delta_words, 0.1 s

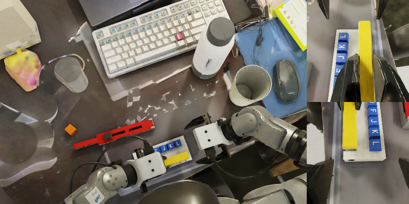R 99 935 87, -67 70 -24, -32 1 95, 79. L 26 928 41, 74 61 26, 34 0 -94, 18. Camera 984, 0 98 20, 100 0 0

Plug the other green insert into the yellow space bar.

R right 0 tipaway 0 open 1 L left 1 down 5 near 1 tipaway 0 close 14
